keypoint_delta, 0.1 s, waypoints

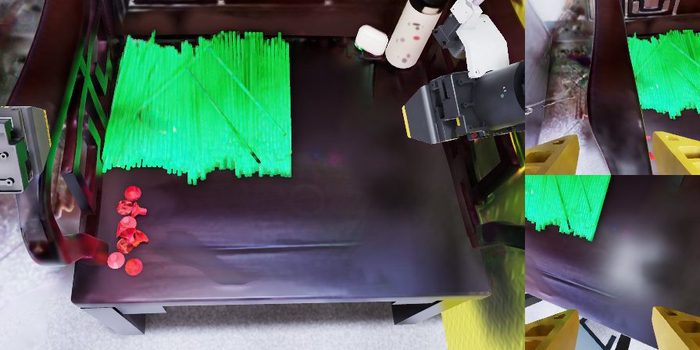R 223 479 301, -36 89 29, 91 26 33, 48. L -226 414 240, -2 67 75, 100 0 4, 46. Camera 726, 5 91 42, 100 -6 0

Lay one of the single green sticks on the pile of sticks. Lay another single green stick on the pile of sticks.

R500500500495499498503501501 L502501498504502499494500500
